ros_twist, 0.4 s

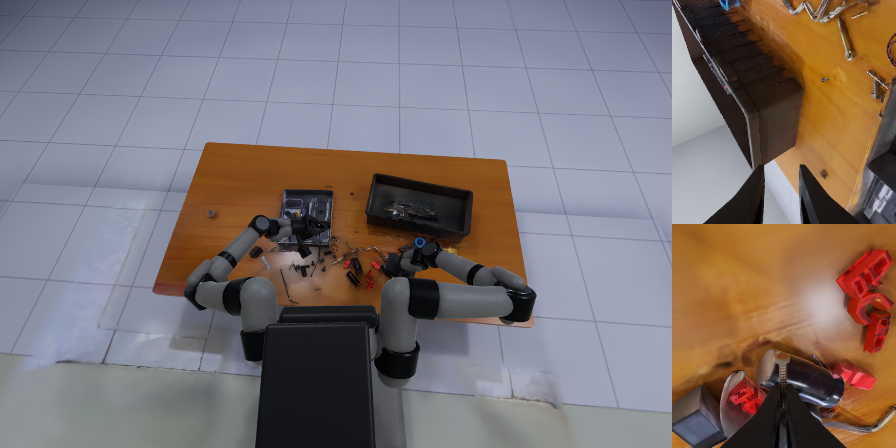R 291 -211 66, 4 20 -98, 36 91 20, 3. L 447 39 135, 21 -85 -48, 9 51 -86, 18. Camera -160 -28 1261, 48 2 -87, -1 -100 -2

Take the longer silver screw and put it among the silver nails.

right_twist: {linear: {x: 0.037, y: 0.042, z: 0.012}, angular: {x: 0.14, y: -0.05, z: 0.03}}
right_gripper: {position: 0.000}
left_twist: {linear: {x: -0.001, y: 0.004, z: -0.003}, angular: {x: 0.00, y: 0.00, z: 0.00}}
left_gripper: {position: 0.018}
